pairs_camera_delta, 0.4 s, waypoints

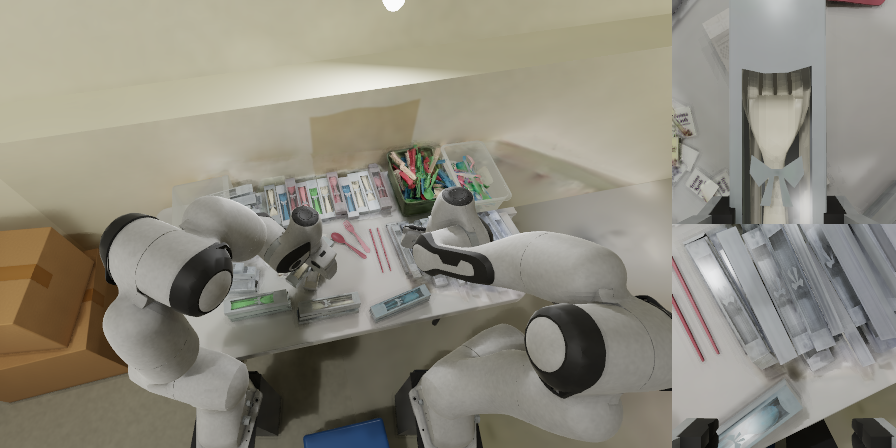R 287 92 1073, 3 56 83, 97 19 -16, 69. L -90 126 1157, -4 52 85, 80 53 -28, 38. Camera 1148, -2 -55 -84

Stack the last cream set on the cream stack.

R: position x=+0 y=+0 z=+0 rotation rx=+0.0 ry=-0.5 rz=-0.5 grip=+1 | L: position x=+36 y=+70 z=-61 rotation rx=+1.3 ry=+17.6 rz=+26.7 grip=-38
